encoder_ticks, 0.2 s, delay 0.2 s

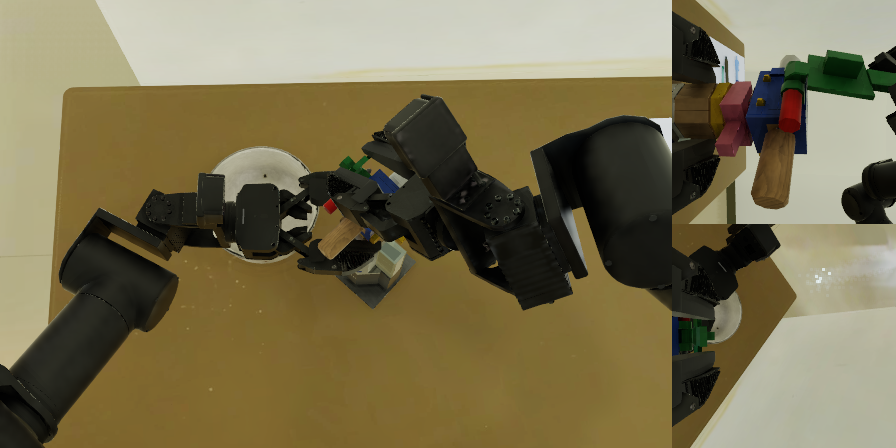R joints -40 -44 27 -129 -111 70 -54, 439 -67 352, 59 46 -67, 61 -79 0, 29. L joints -39 20 -65 -54 44 -28 -63, 418 -87 199, -9 -100 -2, -100 9 -1, 47. Camera 154 -16 1156, 27 -3 -96, -10 -100 0
1589,1547,2355,575,788,2841,1428,29,1603,2280,1312,1438,2553,1728,1332,47

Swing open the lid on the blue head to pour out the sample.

1620,1443,2264,516,687,2833,1440,30,1603,2280,1312,1438,2553,1728,1332,3
